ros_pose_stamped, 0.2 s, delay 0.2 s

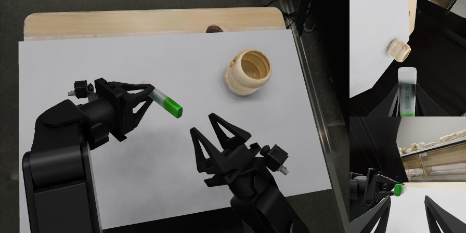R 560 -25 213, 88 47 7, 47 -83 -31, 49. L 643 66 173, 41 -83 -37, 60 -6 79, 22. Base. Camera 504 96 609, 20 -17 -97, -15 -98 14
right_pose: {position: {x: 0.5603, y: -0.0245, z: 0.2126}, orientation: {x: -0.680, y: -0.058, z: -0.671, w: 0.288}}
right_gripper: {position: 0.0491}
left_pose: {position: {x: 0.6435, y: 0.0663, z: 0.1730}, orientation: {x: 0.726, y: 0.398, z: -0.023, w: 0.560}}
left_gripper: {position: 0.0223}
base: {forward: 0.0000, left: 0.0000, turn_left: 0.000}

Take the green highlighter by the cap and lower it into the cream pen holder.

right_pose: {position: {x: 0.5601, y: -0.0200, z: 0.2114}, orientation: {x: -0.681, y: -0.066, z: -0.669, w: 0.290}}
right_gripper: {position: 0.0497}
left_pose: {position: {x: 0.6447, y: 0.0544, z: 0.1785}, orientation: {x: 0.687, y: 0.439, z: -0.024, w: 0.579}}
left_gripper: {position: 0.0000}
base: {forward: -0.0003, left: 0.0000, turn_left: 0.000}
